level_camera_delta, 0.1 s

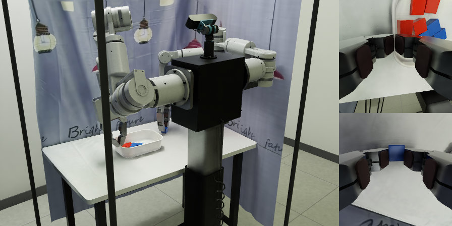R -36 838 2006, 0 99 -15, -40 -14 -91, 34. L -270 799 1692, 16 99 0, 83 -14 53, 17. Camera 863, 0 34 94, 100 0 0

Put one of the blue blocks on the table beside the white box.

R500500500500500500507 L500500500500500500499
